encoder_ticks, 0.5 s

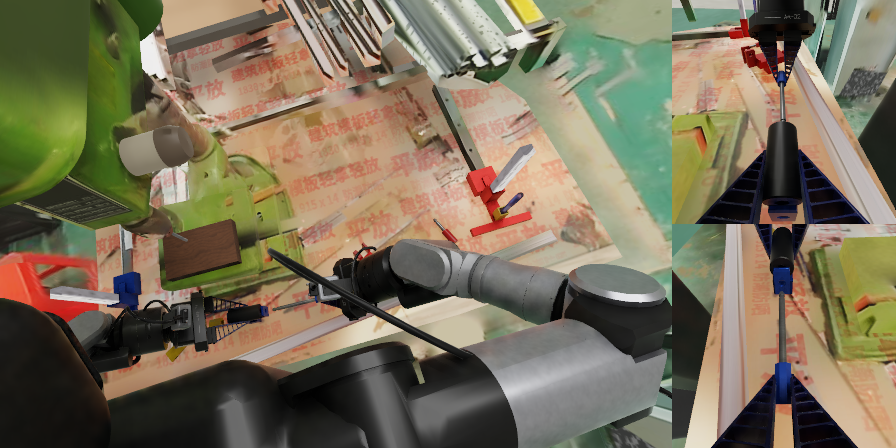R joints 0 -71 41 -112 72 -33 0, 179 -159 53, 7 76 -65, 100 -10 -1, 16. L joints -25 52 -63 -91 -41 -41 28, 198 14 71, -11 -93 -34, -99 12 0, 32. Camera 74 -247 843, 31 1 -95, -31 -94 -11
2050,1235,2518,769,2873,1669,2051,16,1765,2643,1333,1009,1578,1586,2366,32

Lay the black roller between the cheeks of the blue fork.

2050,1235,2518,769,2873,1669,2051,0,1769,2625,1335,1040,1578,1575,2382,0
